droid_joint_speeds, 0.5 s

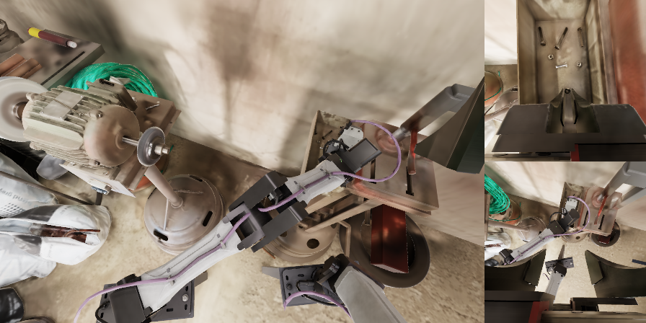R joints -40 63 104 -90 -20 -21, 163 -288 1355, 69 -14 -71, -20 -98 0, 87. L joints -62 165 140 -18 -28 -24, 368 -353 951, 72 -35 -60, -44 -90 0, 13. Camera 60 8 1552, 46 -7 -88, -8 -100 4

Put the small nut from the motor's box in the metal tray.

[0.00, 0.00, 0.00, 0.00, 0.00, 0.00, 0.00, 0.00, 0.01, 0.01, 0.01, 0.01, 0.01, 0.68]
